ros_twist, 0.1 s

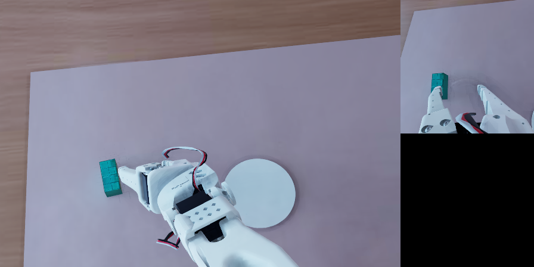R 243 122 45, 58 28 -77, 17 -96 -22, 44. Camera 11 76 647, 41 -2 -91, -4 -100 0

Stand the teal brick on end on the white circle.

twist: {linear: {x: -0.007, y: 0.100, z: 0.024}, angular: {x: 0.12, y: -0.23, z: 0.29}}
gripper: {position: 0.044}
